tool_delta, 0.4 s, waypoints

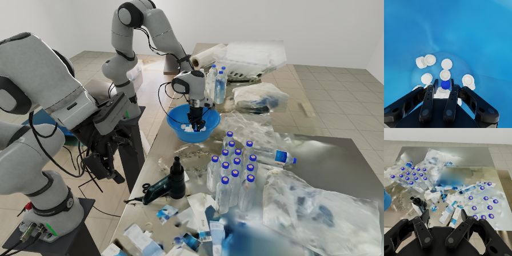R -159 419 398, 48 88 -7, -13 -1 -99, 90. L 22 794 1067, -1 100 1, 63 1 -78, 40. Camera 816, 0 59 81, 100 0 0

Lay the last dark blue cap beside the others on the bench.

L499503502499500499501
